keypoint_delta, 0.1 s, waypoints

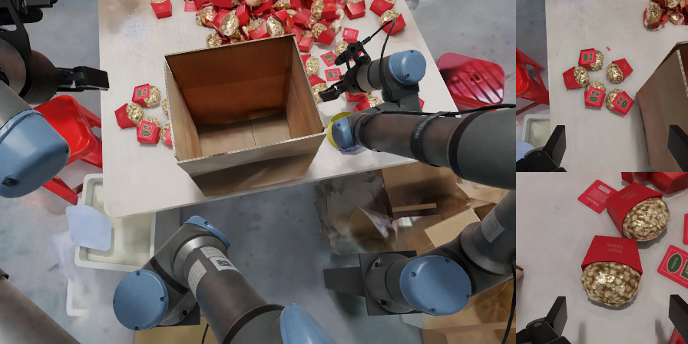R 220 797 563, -36 83 42, 76 0 65, 88. L -325 444 317, -2 87 49, 100 -1 7, 87. Camera 879, -1 94 33, 100 1 0

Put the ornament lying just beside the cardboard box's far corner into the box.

R498509500499500496497500499
